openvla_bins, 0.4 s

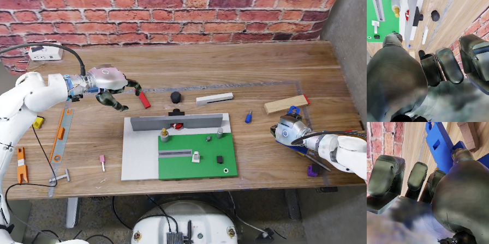R 372 23 1076, 23 3 97, 88 41 -23, 33, tips 41 -140 240, 42 -185 242, 32 -140 150, 53 -143 142, 67 -149 120. L -171 -68 967, 38 50 78, 53 -81 26, 45, tips -9 140 240, -10 197 238, 4 149 142, 22 154 132, 41 162 118. Camera 1123, 0 -48 -88

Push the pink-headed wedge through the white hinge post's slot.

94 135 118 127 124 120 0 128 128 128 128 128 128 128 128 128 128 128 128 128 128 128 128 128 128 128 128 128 120 128 128 128 128 128 128 128 128 128 128 128 128 128 128 128
